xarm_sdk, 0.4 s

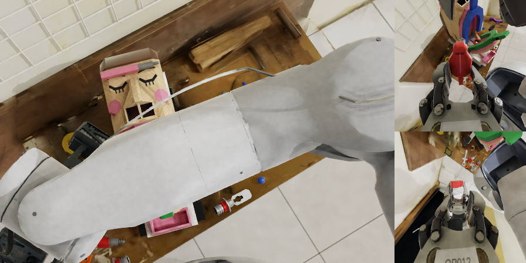R 286 162 371, 9 17 -98, -71 -68 -18, 35. L 288 199 280, 69 -56 -46, -68 -72 -15, 45. Camera 175 1 1114, 25 -6 -97, -25 -97 0
right.set_servo_cartesian([285.6, 162.4, 370.8, -169.6, 3.4, -45.4])
right.set_gripper_position(237)
left.set_servo_cartesian([287.6, 199.2, 280.1, -162.3, -61.3, -59.0])
left.set_gripper_position(306)

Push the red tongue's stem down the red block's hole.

right.set_servo_cartesian([285.4, 162.5, 371.1, -169.6, 3.4, -45.5])
right.set_gripper_position(242)
left.set_servo_cartesian([280.3, 192.8, 286.9, -159.2, -60.5, -64.4])
left.set_gripper_position(201)
